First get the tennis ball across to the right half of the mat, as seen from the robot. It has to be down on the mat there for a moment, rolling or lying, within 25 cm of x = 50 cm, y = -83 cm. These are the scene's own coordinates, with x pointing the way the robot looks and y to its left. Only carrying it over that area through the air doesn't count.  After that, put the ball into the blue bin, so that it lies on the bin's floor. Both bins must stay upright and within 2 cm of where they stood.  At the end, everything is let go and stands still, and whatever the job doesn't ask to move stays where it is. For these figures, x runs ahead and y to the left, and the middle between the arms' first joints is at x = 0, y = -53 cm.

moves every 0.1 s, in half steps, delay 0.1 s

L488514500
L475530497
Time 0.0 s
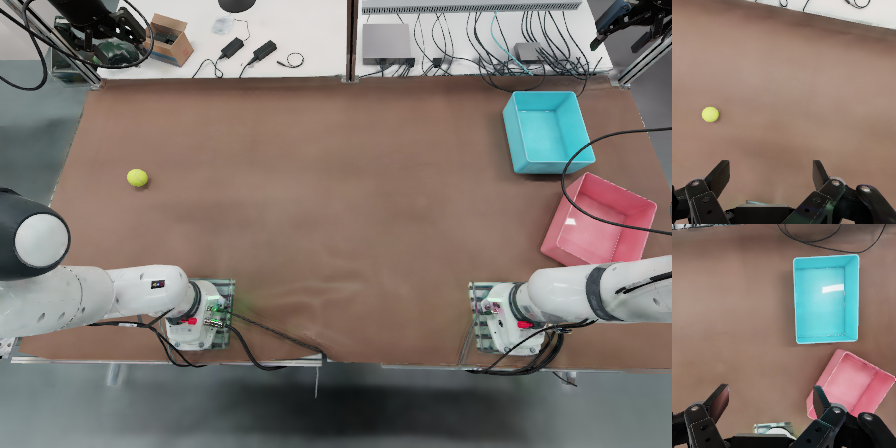C570 R653630401499600500600501491085e640589286 L376626397499600507598500518084e377588277

L457550496
L443566494
L438568490
L437568482500502500500
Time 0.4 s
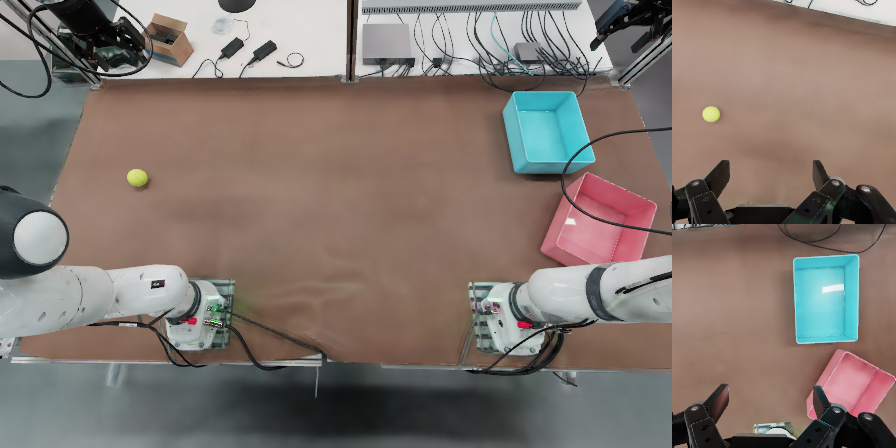C570 R653630401499600500600501491085e640589286 L372632398499600506598500519084e376588277

L437568478
L438566476
L452548476
L452550476
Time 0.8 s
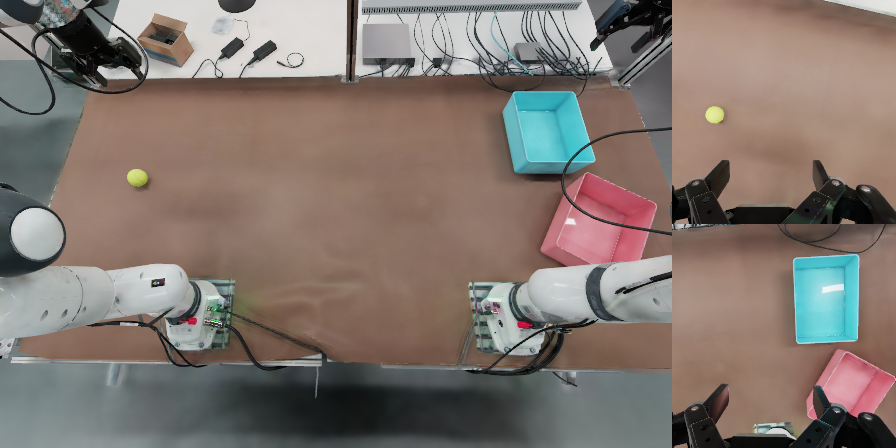C570 R653630401499600500600501491085e640589286 L361645398499600505598500519084e375588277

L450552476
L442560478502504502500
L453548478
L451550478
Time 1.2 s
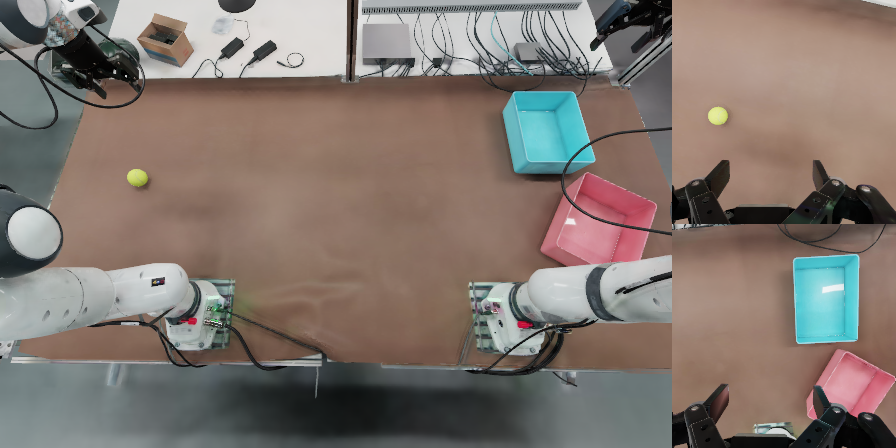C570 R653630401499600500600501491085e640589286 L355652397500600505598499519084e374588276

L447552481
L439560482500504502500
L449548483
L447552485
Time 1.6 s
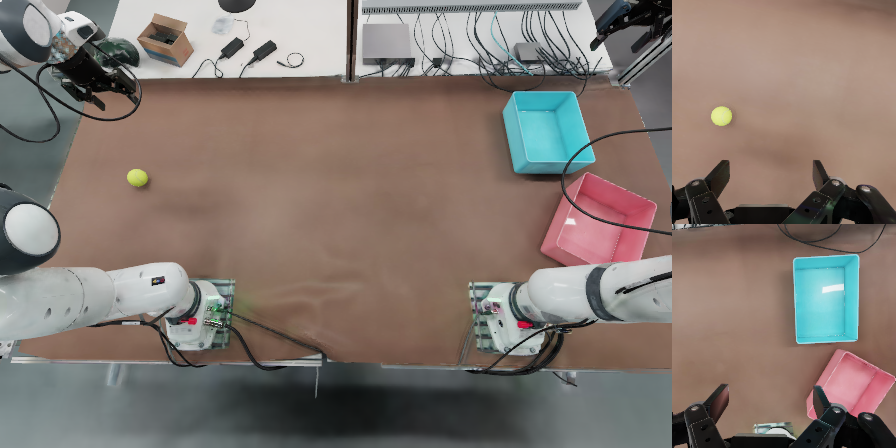C570 R653630401499600500600501491085e640589286 L347661395500600504598499519084e373588275

L444558491
L436568492
L447554493
L445558493498504502500
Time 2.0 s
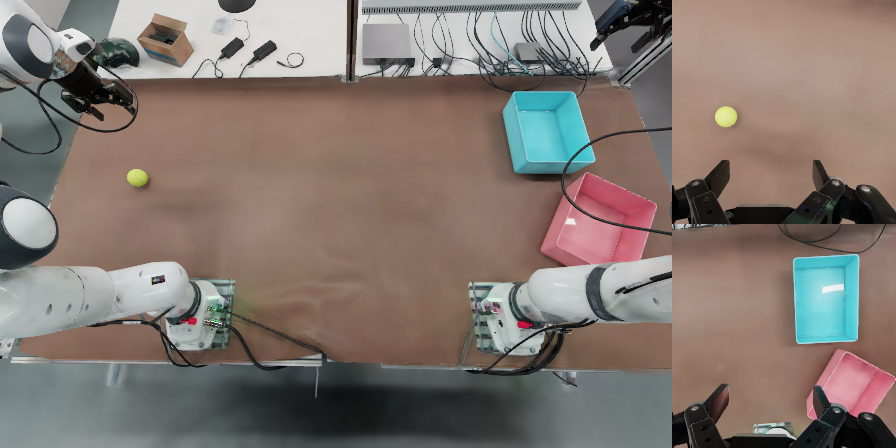C570 R653630401499600500600501491085e640589286 L339671393501600504598498519084e372588276

L445558493
L437566494
L449554495
L447558493498504502500
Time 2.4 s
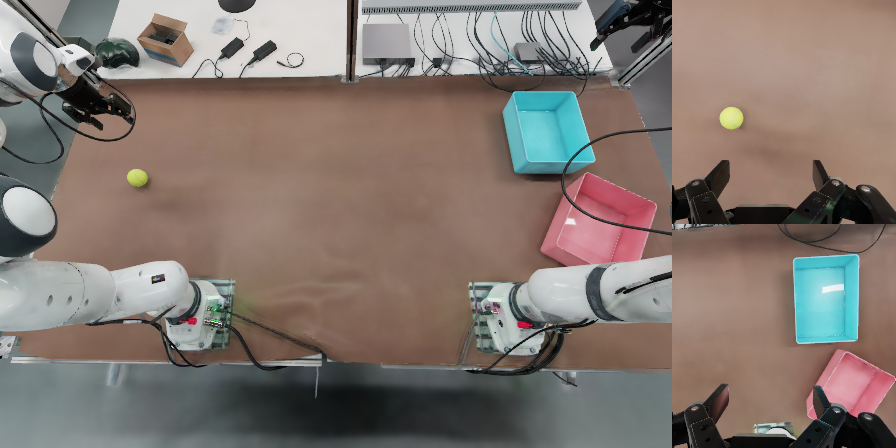C570 R653630401499600500600501491085e640589286 L331680393501600503598498519084e370589280

L447560493
L439568494
L449556495
L449560495498504502500
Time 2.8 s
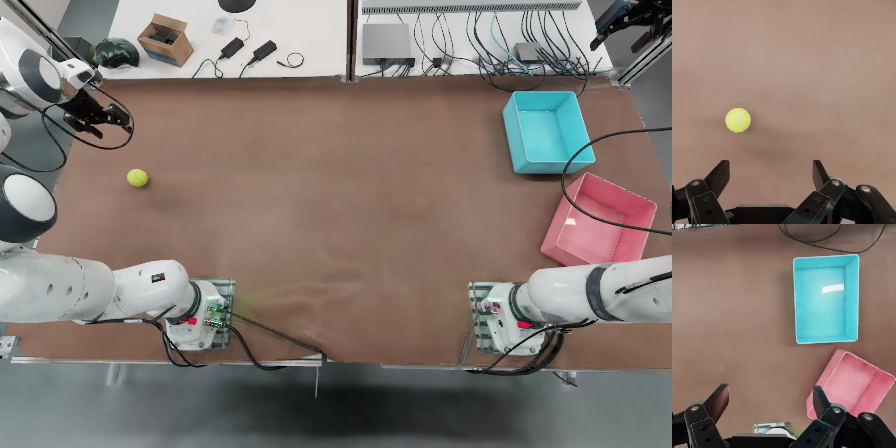C570 R653630401499600500600501491085e640589286 L324689392501600502598499519084e368589284

L449562495
L445570495
L455556496
L455560496498502500500
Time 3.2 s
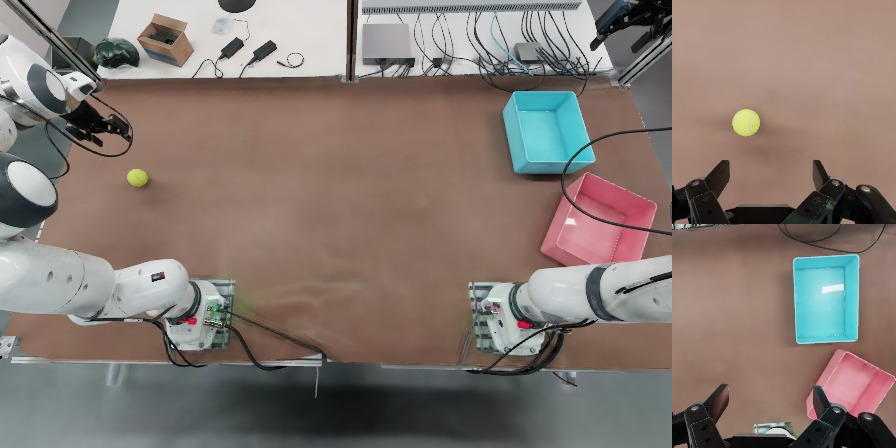C570 R653630401499600500600501491085e640589286 L317699391500600501598499519084e366591289

L455564496
L449572497
L460558499
L462564499
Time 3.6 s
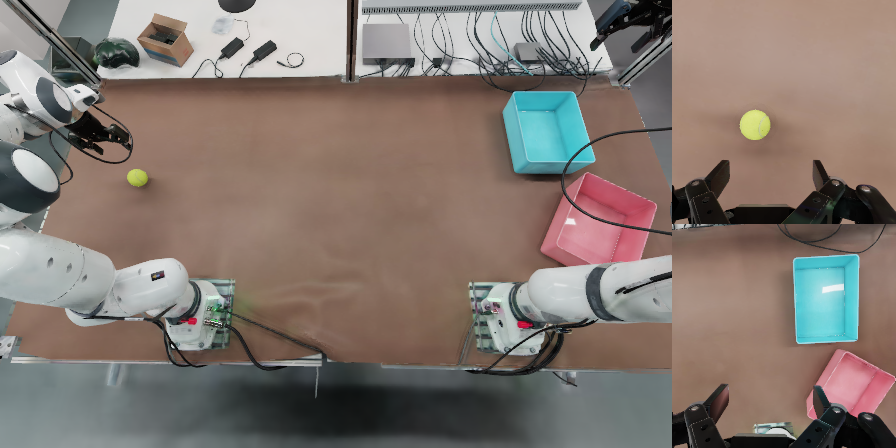C570 R653630401499600500600501491085e640589286 L310709390500600499598500519084e363593294

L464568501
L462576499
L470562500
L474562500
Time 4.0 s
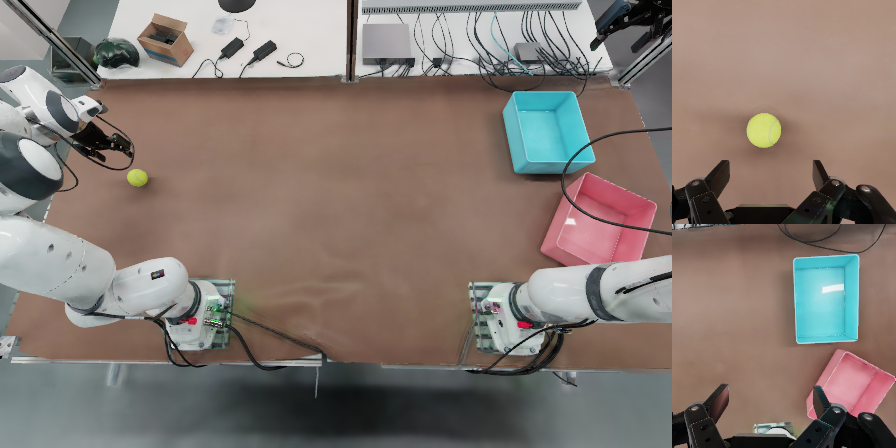C570 R653630401499600500600501491085e640589286 L304719389499600499598501519084e360595300

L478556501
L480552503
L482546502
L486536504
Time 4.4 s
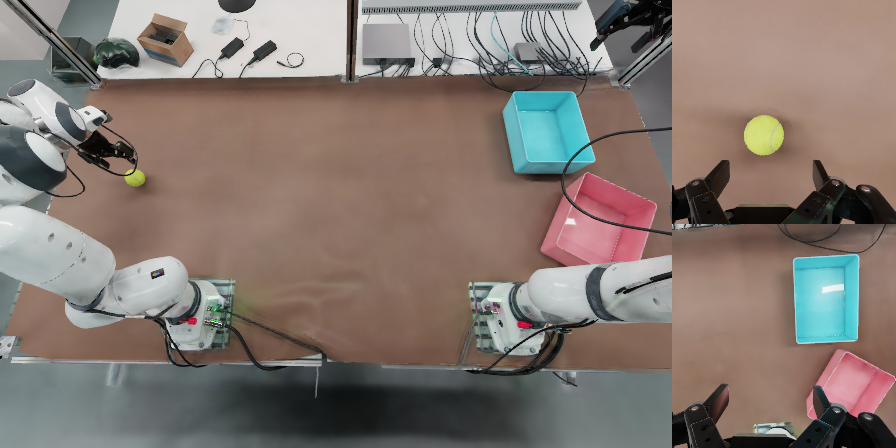C570 R653630401499600500600501491085e640589286 L301728389499600499598501519084e357598305

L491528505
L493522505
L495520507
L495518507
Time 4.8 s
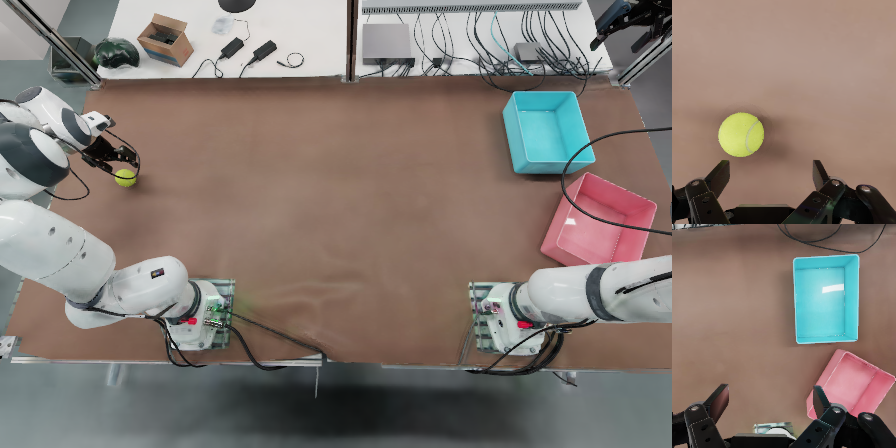C570 R653630401499600500600501491085e640589286 L300733388499600499598501519084e356600308

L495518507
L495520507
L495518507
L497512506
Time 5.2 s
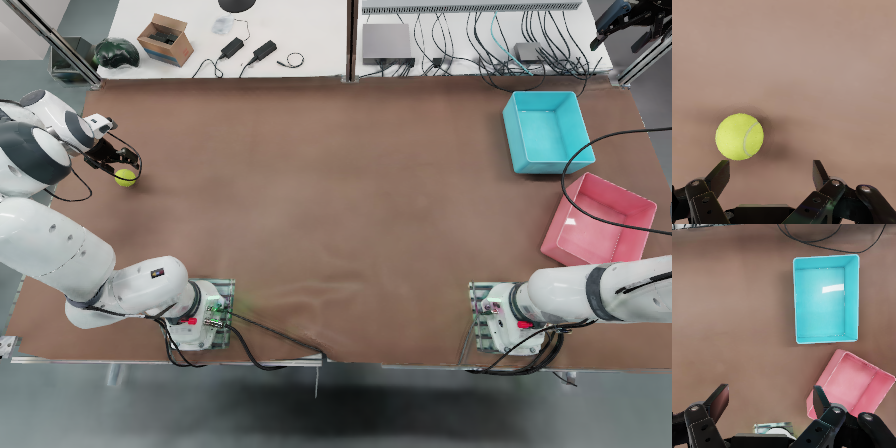C570 R653630401499600500600501491085e640589286 L299736388499600499598501519084e355601309

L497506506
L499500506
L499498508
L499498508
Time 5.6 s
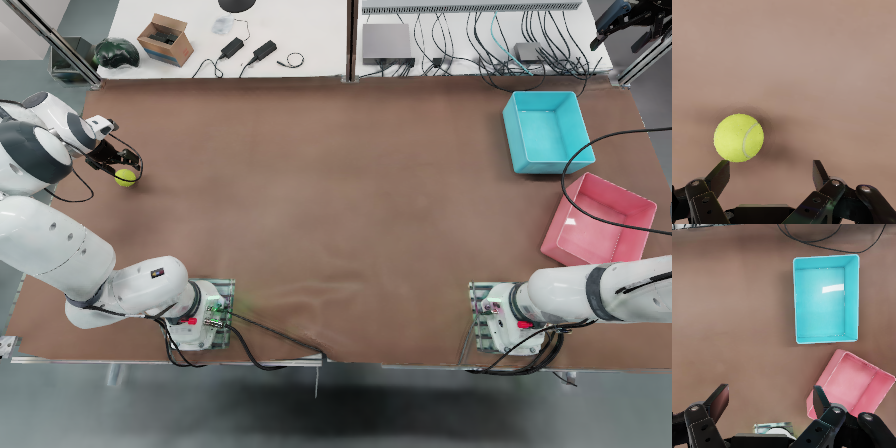C570 R653630401499600500600501491085e640589286 L299737388499600499598501518084e355601310

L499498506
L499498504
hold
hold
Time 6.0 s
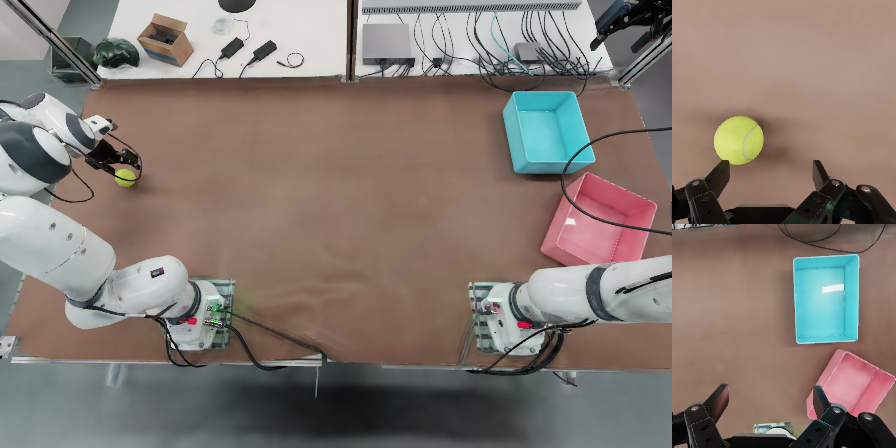C570 R653630401499600500600501491085e640589286 L299737389500600500598500518084e354601310

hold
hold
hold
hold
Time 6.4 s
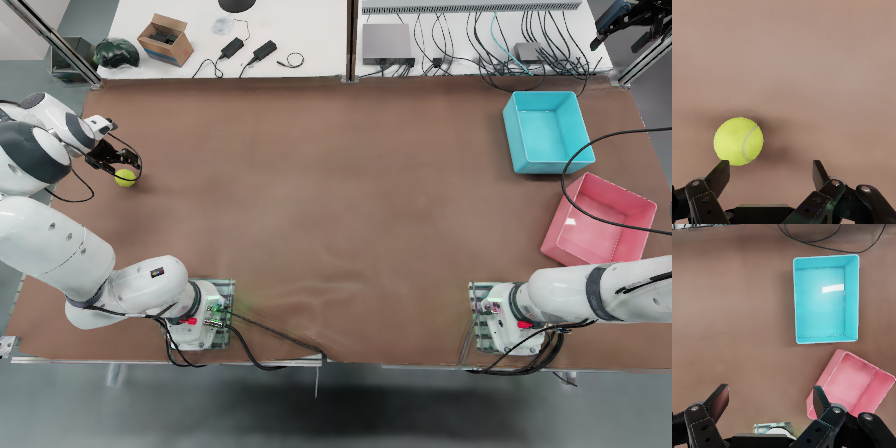C570 R653630401499600500600501491085e640589286 L299737389500600501598500518084e354601310

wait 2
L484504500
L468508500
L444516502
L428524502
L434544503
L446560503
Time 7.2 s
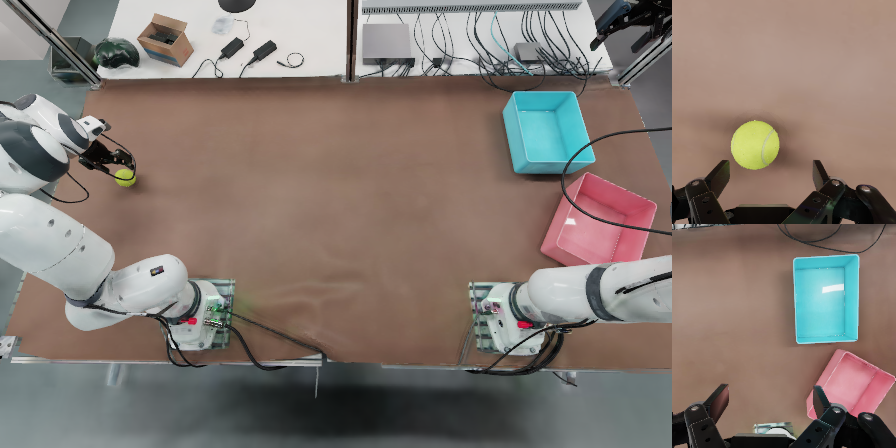C570 R653630401499600500600501491085e640589286 L291738389500600502598500518084e351604312

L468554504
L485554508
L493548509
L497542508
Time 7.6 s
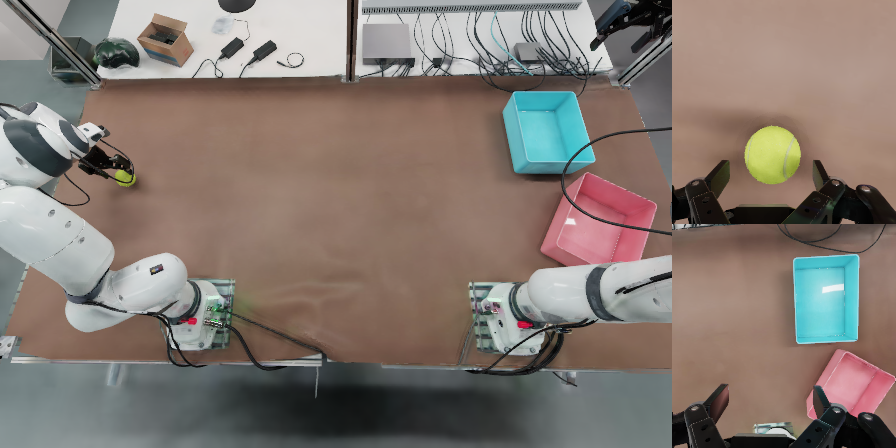C570 R653630401499600500600501491085e640589286 L286746389501600500598499518084e347608316

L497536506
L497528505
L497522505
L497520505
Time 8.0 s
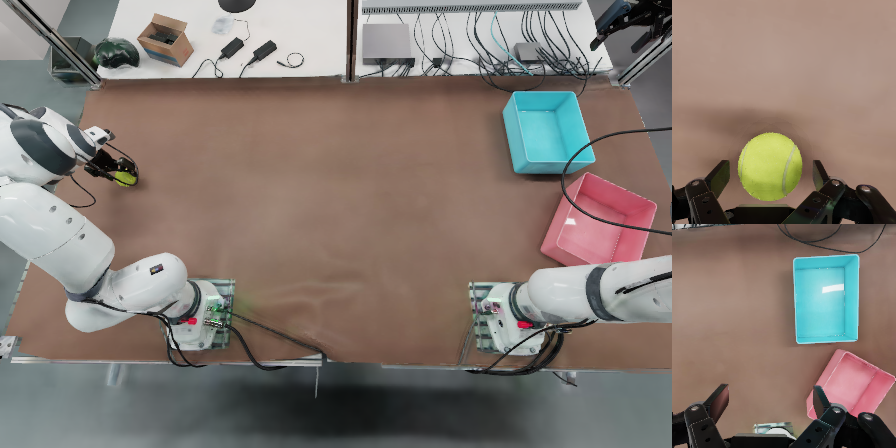C570 R653630401499600500600501491085e640589286 L286751389501600500598499518084e346611319

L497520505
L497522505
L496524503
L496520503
